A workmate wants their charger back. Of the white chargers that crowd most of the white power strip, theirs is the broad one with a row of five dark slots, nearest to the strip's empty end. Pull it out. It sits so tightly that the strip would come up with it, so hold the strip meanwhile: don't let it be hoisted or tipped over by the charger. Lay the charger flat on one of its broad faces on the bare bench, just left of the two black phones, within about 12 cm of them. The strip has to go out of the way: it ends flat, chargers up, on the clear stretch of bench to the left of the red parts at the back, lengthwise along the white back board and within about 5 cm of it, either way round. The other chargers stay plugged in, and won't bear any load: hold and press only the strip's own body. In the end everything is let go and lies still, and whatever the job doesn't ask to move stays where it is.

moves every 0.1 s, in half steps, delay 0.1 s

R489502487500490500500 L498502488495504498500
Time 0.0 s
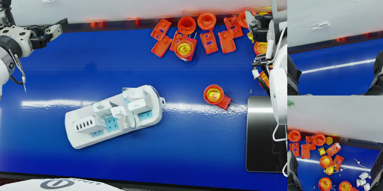C570 R517672326494559581600500507121e529659204 L394663332518565574597502475120e349645217

R475502473500482500500 L495504476490508495500
R460504449499468498500 L487506454485514493500
R443506432498454501500 L485510437479520491500
R441508422497450499500 L479512431475520490500
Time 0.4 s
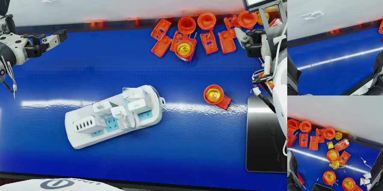C570 R510673319479559578597501526121e532657199 L394665325529570566594493466120e346642214

R440508420497450499500 L476512430475520490500
R438508419497450499500 L476510430475520490500
R439508420499450498500 L476512430475522490500
R439508420499448498500 L477514432475522490500
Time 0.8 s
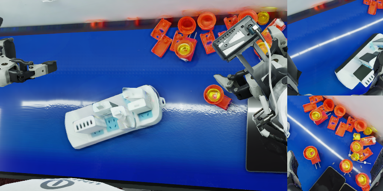C570 R497674303451559564580501560121e541652190 L391667310545577545586478453120e340636208

R439508420497448499500 L477516432473520491500
R445506431497456499500 L478512440478516491500e462452489
R452506441498462501500 L479510450482514492500e457446493
R465504457498472501500 L484512461486512497500
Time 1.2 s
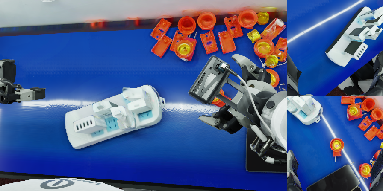C570 R485675288433560543555501584121e548647188 L388668298557579525575462446120e335630205

R477504472499482498500 L488510474489508500500
R489502487500490500500e522486509 L495504487496504500500e484476502
R496500495e519488506 L497500497e485480501
L495502498
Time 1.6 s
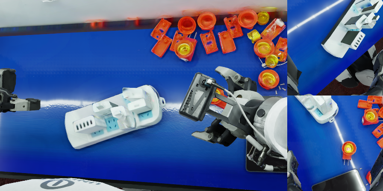C570 R481675283428560535544502590121e552645190 L387670293559579517572458445120e331625204

hold
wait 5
L504508494504506500500
L508516488508514504500
L519534476515526505500e498492490
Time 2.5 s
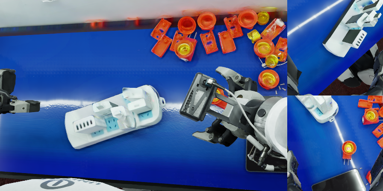C570 R481676283428560534544502590121e553644190 L386671293559579517571460442120e330624204

L527546469522536507500e502496482
L528554460522540509500
L530552459524540508500
L530550459524540508500
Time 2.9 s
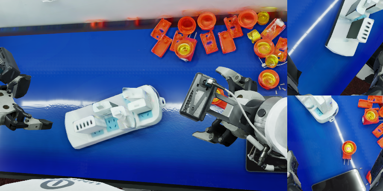C570 R481676283428560534544502590121e553644190 L390680288557581516555477420120e331624201

L532550460522540507500
L530542465519534506500e504500492
L524538472517528505500e493490498
L516528475510522505500
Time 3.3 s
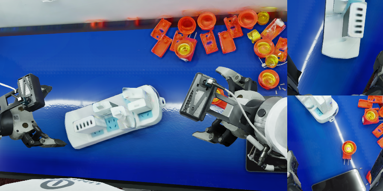C570 R481676283428560534544502590121e553644190 L395689282556581515532495405120e334626197

L513520482507514502500
L508510493504506500500e488486507
L504504494e485484510
L500502496
